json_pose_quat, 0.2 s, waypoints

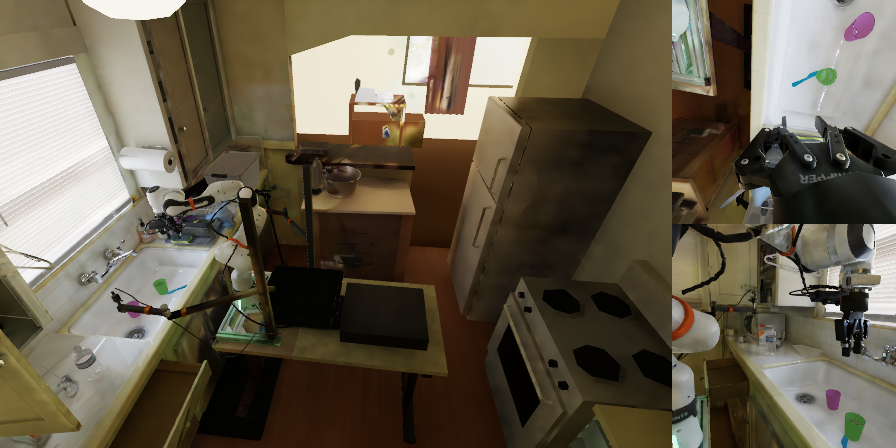R 465 -182 222, -1 -8 -100, 98 20 -3, 52. Camera -690 1269 1427, 10 -81 -57, -99 -13 0
{"arm": {"position": [0.465, -0.182, 0.222], "rotation": [0.020, 0.632, 0.774, -0.036], "gripper": 0.052}}

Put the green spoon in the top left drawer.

{"arm": {"position": [0.465, -0.285, 0.235], "rotation": [0.039, 0.671, 0.738, -0.062], "gripper": 0.051}}
